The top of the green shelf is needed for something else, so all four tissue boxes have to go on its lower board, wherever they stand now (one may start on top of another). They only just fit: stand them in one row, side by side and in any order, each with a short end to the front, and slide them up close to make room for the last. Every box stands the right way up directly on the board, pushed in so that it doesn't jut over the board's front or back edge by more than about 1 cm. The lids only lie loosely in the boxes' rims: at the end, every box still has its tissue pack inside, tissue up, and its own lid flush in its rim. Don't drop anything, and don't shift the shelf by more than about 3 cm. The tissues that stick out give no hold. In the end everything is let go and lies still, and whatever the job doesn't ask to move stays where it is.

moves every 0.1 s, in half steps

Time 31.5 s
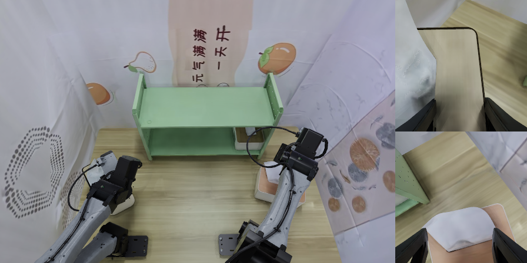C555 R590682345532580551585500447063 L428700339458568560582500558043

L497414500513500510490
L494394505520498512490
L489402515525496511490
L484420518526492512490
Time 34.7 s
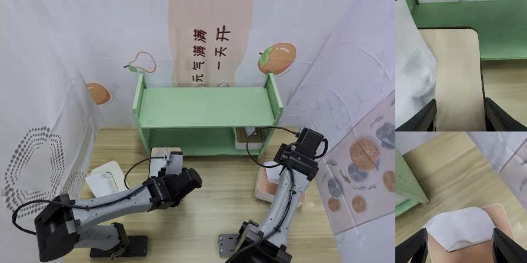C555 R590682345532580551585500447063 L483700344497561579600503502043

L497510497
L499506498
L499504498
hold
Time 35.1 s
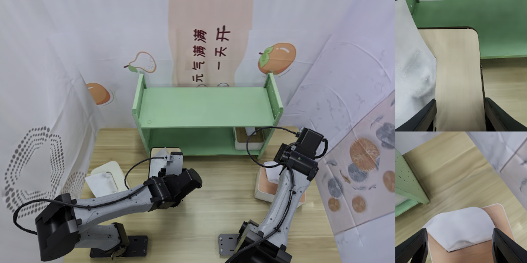C555 R590682345532580551585500447063 L483701344496561579600504502043

hold
hold
hold
hold
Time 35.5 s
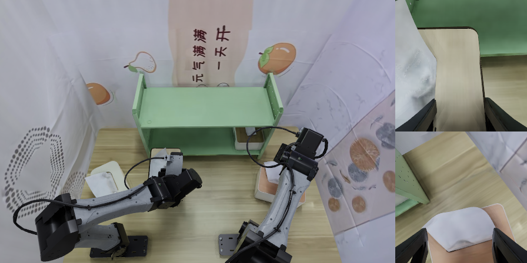C555 R590682345532580551585500447063 L483701344496562578600504502043

hold
hold
L505486509513500494490
L510472518527500488490
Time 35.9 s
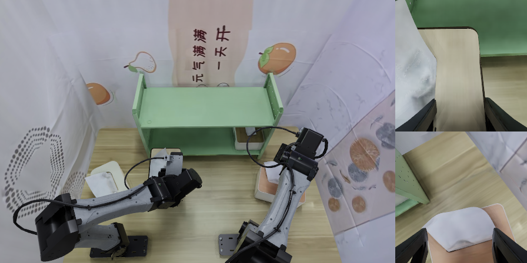C555 R590682345532580551585500447063 L483701344497562579600503502043

L512474524532506489490
L512470527535510489490
L511472553528512492490
L511472582519512495490
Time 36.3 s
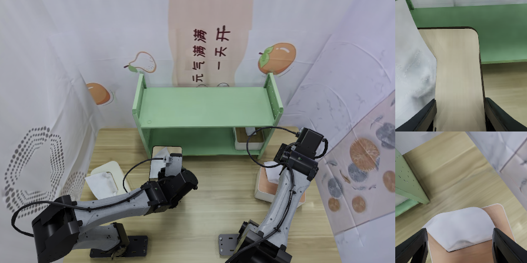C555 R590682345532580551585500447063 L483702348501555584600500499043

L511474603513510494490
L521486605509514495490
L521488603509514495490
L519478607512512490490
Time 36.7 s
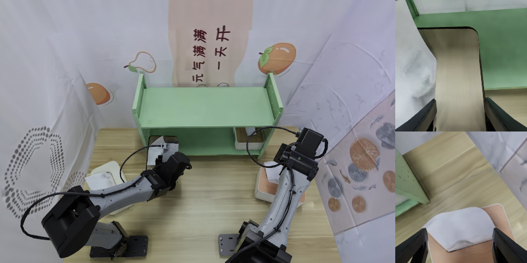C555 R590682345532580551585500447063 L478707363497556583600504501043

L518468584515508487490
L518474558514506488490
L514486530510504494490
L513498518506504498490
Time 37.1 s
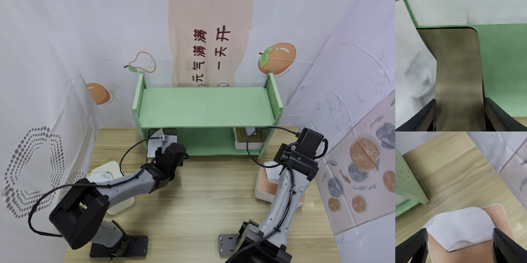C555 R590682345532580551585500447063 L478706370498554584600501502043

L512498514504504499490
L510498512
L511500509
L511500509
L509500508
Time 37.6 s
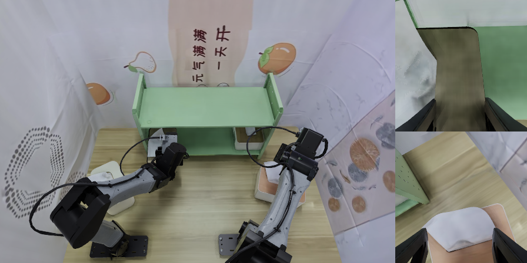C555 R590682345532580551585500447063 L478706371498553585600501502043

L509500508
L509500505
L508500504
L507500502
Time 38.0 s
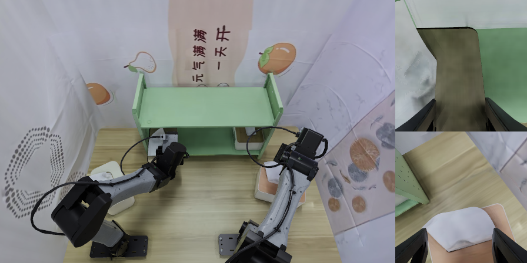C555 R590682345532580551585500447063 L478706371498552585600501501043

L506502500
L506502500
L504502499
L504502499
L504502499
L504502499
L504502499
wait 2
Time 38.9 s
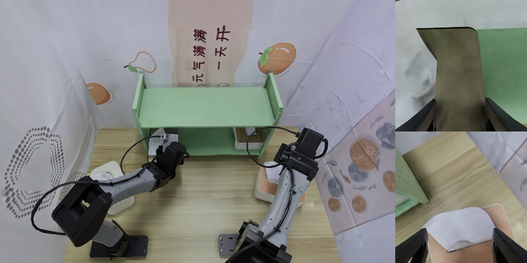C555 R590682345532580551585500447063 L478706372499552585600501501043

L502502499500500497517
L502502499500500497517
L502502499499500498516
L495506494
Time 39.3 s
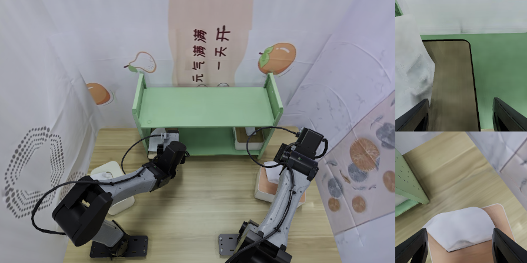C555 R590682345532580551585500447063 L480704373501550586600499499059

L492512491495498504500
L492512491495498504500
L481508487492498509500
L472506482489496515500
